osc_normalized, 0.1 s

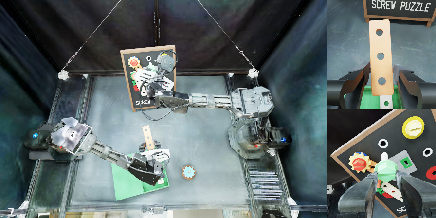R 208 25 331, 89 15 -43, -10 -86 -49, 23. L -41 40 137, 74 15 -66, 20 -98 1, 31. Camera -286 -20 962, 44 -1 -90, -1 -100 0

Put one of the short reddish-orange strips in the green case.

[0.018, -0.008, -0.017, 0.017, -0.014, 0.048, 1.00, -0.084, 0.003, -0.036, -0.009, 0.060, 0.013, 1.00]
